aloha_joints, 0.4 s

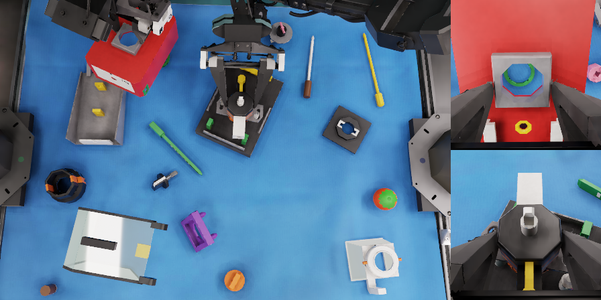R joints -33 44 -16 -131 -101 50, 102 -32 85, -88 2 -48, 4 100 -3, 48. L joints 33 8 6 -9 83 151, 195 164 169, -17 7 -98, 41 91 -1, 46. Camera -153 3 790, 22 -1 -97, 1 -100 1
[0.583, 0.139, 0.106, -0.156, 1.448, 2.633, 0.67, -0.573, 0.767, -0.284, -2.279, -1.757, 0.880, 0.70]

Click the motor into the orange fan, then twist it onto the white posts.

[0.583, 0.139, 0.106, -0.156, 1.448, 2.633, 0.01, -0.588, 0.767, -0.327, -2.291, -1.787, 0.889, 0.07]
